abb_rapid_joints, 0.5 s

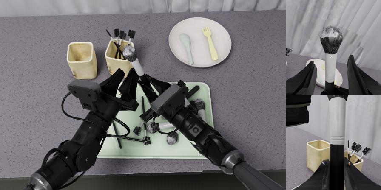R joints 31 94 -58 -22 -33 13, 404 1 192, 74 67 -1, 67 -73 11, 17. L joints -38 80 -57 -28 -23 -1, 383 48 256, 90 -44 3, -41 -80 45, 45. Camera 8 -2 857, 47 1 -88, 1 -100 -1
T_ROB_R: MoveAbsJ [30.6,93.7,-57.9,-22.2,-33.0,13.4], vmax, fine, tool0;
T_ROB_R: g_MoveTo 17.0;
T_ROB_L: MoveAbsJ [-37.8,80.3,-57.0,-27.7,-23.0,-0.5], vmax, fine, tool0;
T_ROB_L: g_MoveTo 44.7;

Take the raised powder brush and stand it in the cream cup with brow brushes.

T_ROB_R: MoveAbsJ [30.5,93.7,-57.9,-22.2,-33.0,13.6], vmax, fine, tool0;
T_ROB_R: g_MoveTo 0.0;
T_ROB_L: MoveAbsJ [-36.3,86.6,-63.3,-23.4,-23.1,-4.7], vmax, fine, tool0;
T_ROB_L: g_MoveTo 45.7;
